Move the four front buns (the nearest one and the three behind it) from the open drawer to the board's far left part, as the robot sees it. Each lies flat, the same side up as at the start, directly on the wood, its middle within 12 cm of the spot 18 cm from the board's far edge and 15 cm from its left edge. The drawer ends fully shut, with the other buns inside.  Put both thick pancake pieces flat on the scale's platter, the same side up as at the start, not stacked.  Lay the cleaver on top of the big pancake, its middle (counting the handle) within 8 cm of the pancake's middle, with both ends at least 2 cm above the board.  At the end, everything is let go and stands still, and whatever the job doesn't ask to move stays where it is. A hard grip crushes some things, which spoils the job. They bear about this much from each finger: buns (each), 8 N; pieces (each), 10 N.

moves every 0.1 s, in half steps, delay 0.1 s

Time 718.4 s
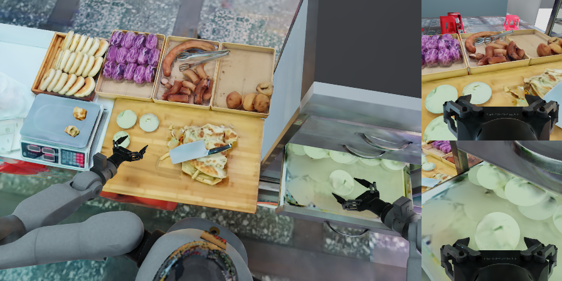C570 R617742293462569562585498553101e619685162 L425772348542547578589495455101e357666238

R504492495 L554466492503520496500
R506488494 L563458491504522495500
R505488497 L542472494504514498500
R513454486502504499500 L556462491504522498500
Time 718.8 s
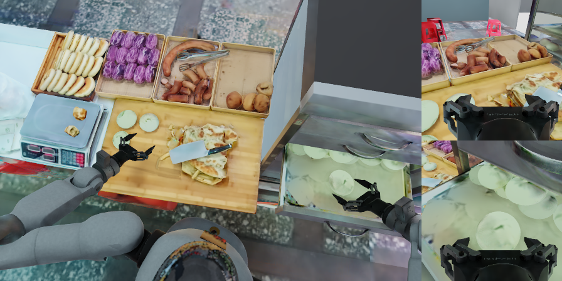C570 R617741292462569561584499554102e619685161 L435765346553544572582494443101e357665238

R518416475504504500500 L584446483504534495500e501486520
R518388486512510501500 L601432485507538492500e500488530
R508386498513514502500 L603436484507538492500
R508398477515516503500 L601436485508538494500
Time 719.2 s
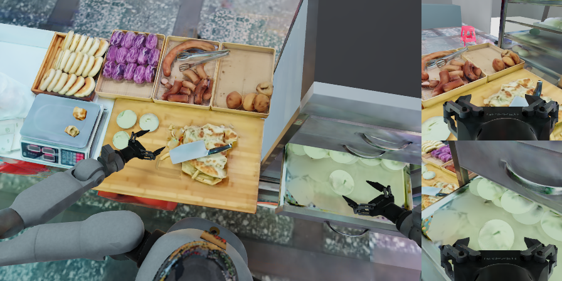C570 R620726288464567566587499549102e616687156 L451755342570539559567493426101e357664242

R518410452515516503500 L598434484508538494500
R525450437514516504500 L584442487506532494500
R525478439511512503500 L570452490503524494500e498506544
R524496438508510502500 L562458492504522495500e499504546
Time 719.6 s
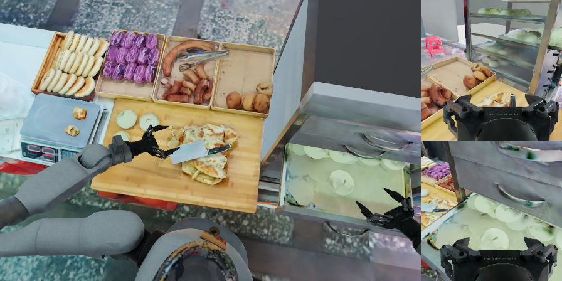C570 R623712279470559575592497539102e609691147 L469743339584534542546494412101e356667248

R517496459504506500500 L542474494503516496500
R518496457505506502500 L541474496503516496500
R519496447508508502500e455494458 L553468493503520496500
R528498433508512502500e444492450 L563456491504522495500
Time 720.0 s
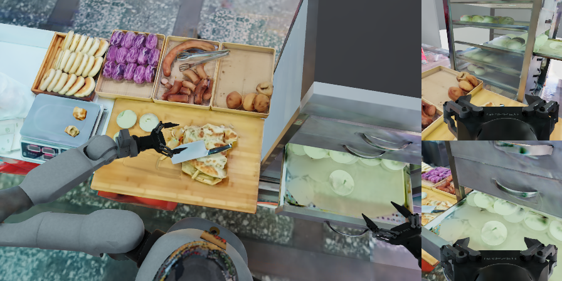C570 R627712269472555579594497535102e601694139 L479737337590531531534495406101e356669255

R520502456503508501500 L538472496503514496500
R517500455505506502500 L532476497504510498500
R519498442508508502500 L538476496504512498500
R531502430506512503500e446490463 L547470491503516496500
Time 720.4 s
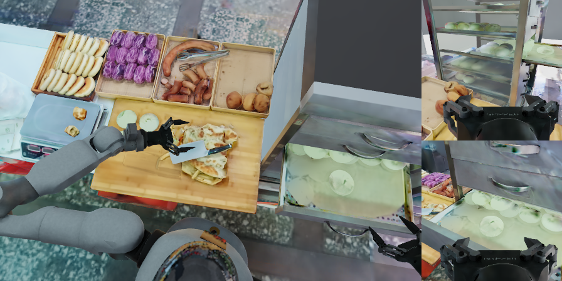C570 R631712259476551583595497530102e593693132 L487731335593529522523497403101e356673262

R528500433506510503500e451484467 L553470488501516497500
R529502430506510503500 L561468486504516498500
R529500430508512502500 L568468482504516498500
R519502458504508503500 L568474480502514499500
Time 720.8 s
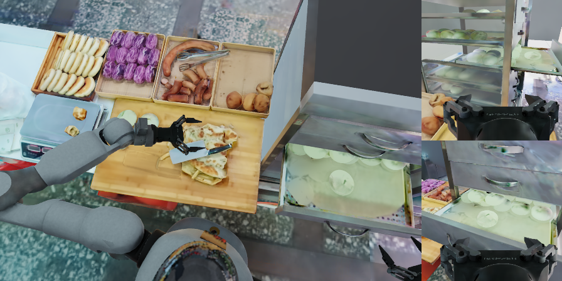C570 R636712245481546587597498523102e583692126 L498725332596527511512498401101e358677271

R507500487 L569478477502512499500
Re499484498 L567480473502512499500
Re498482496 L567484469501510502500
L569488468502508504500
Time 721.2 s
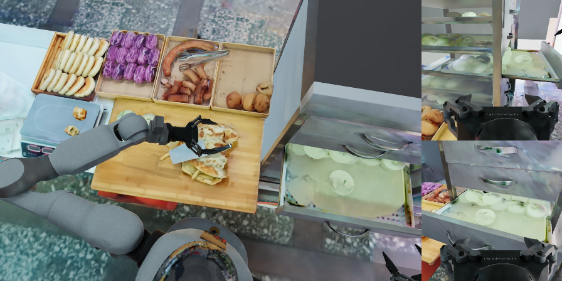C570 R637712242482545588598499520102e580692124 L512722328596528503504499400101e362682283

L570490465501508502500
L569494464499506503500
L566498463500504504500
L566498458500506504500
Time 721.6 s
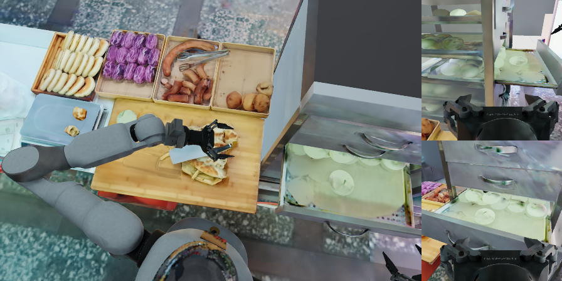C570 R638712242482545587598498520102e580691124 L523721323595530500501499400101e367686293

L565500461500506504500e546544557
L566500463e551548559
L566500463499502503500
L566504463500504504500
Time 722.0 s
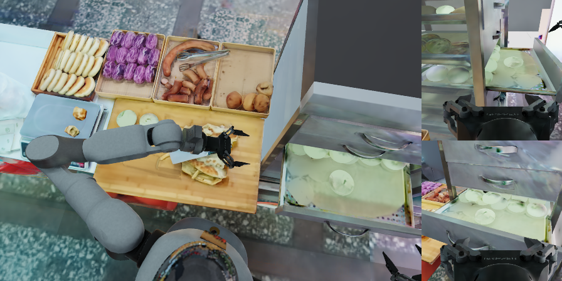C570 R637712242482545587598499520102e580691124 L538722315594534498498500400101e378694306

L567500464502504504500
L566504467499502503500
L567506469499502503500
L568508471499502503500
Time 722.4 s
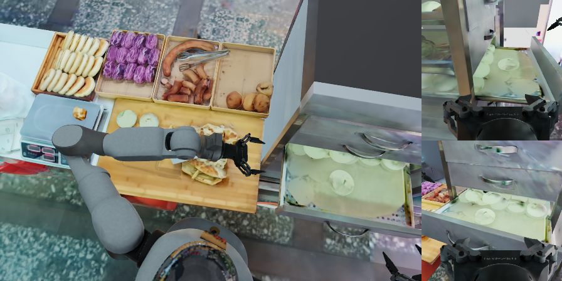C570 R638712242482545587598499520102e580691124 L552723309593536497496500400101e391700317

L567506473499502503500
L567510473e579496542
L569510477499502503500e580488539
L567512478
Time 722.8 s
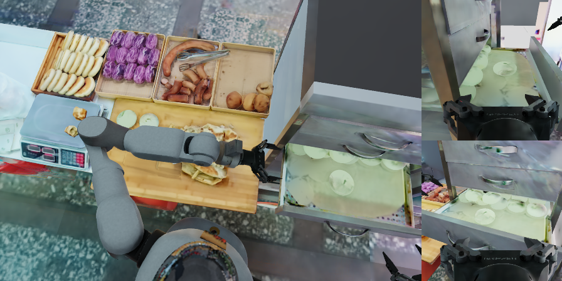C570 R638712242482545587598499520102e580690124 L566724303593538495495500400101e407703326

L568512480
L568514480e578490524
L568514480e577480522
L569514484
